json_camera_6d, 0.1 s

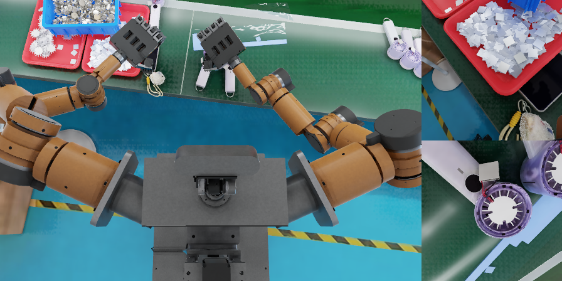R -6 -383 1407, -6 -10 99, 1 99 10, 4, tips -96 -84 138, -84 -91 127, -49 -95 127, -37 -90 43, -19 -109 35. L -235 -341 1358, -9 16 98, 8 -98 17, 63, tips -95 71 152, -112 136 153, -88 155 151, -37 90 42, -19 109 35. Camera 1358, 1 -23 -97
{"right": {"position": [-0.006, -0.383, 1.407], "rotation": [0.998, -0.012, 0.055, 0.006, 0.995, 0.100], "gripper": 0.004, "thumb": [-0.096, -0.084, 0.138], "index": [-0.084, -0.091, 0.127], "middle": [-0.049, -0.095, 0.127], "ring": [-0.037, -0.090, 0.043], "little": [-0.019, -0.109, 0.035]}, "left": {"position": [-0.235, -0.341, 1.358], "rotation": [-0.993, -0.091, -0.072, 0.078, -0.983, 0.167], "gripper": 0.063, "thumb": [-0.095, 0.071, 0.152], "index": [-0.112, 0.136, 0.153], "middle": [-0.088, 0.155, 0.151], "ring": [-0.037, 0.090, 0.042], "little": [-0.019, 0.109, 0.035]}}

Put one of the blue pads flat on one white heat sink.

{"right": {"position": [-0.003, -0.382, 1.416], "rotation": [0.999, -0.013, 0.052, 0.007, 0.995, 0.101], "gripper": 0.004, "thumb": [-0.096, -0.084, 0.137], "index": [-0.083, -0.091, 0.126], "middle": [-0.049, -0.095, 0.127], "ring": [-0.038, -0.091, 0.042], "little": [-0.019, -0.109, 0.035]}, "left": {"position": [-0.235, -0.341, 1.358], "rotation": [-0.993, -0.092, -0.074, 0.078, -0.983, 0.167], "gripper": 0.062, "thumb": [-0.094, 0.072, 0.151], "index": [-0.112, 0.137, 0.153], "middle": [-0.088, 0.155, 0.151], "ring": [-0.037, 0.091, 0.042], "little": [-0.019, 0.109, 0.035]}}
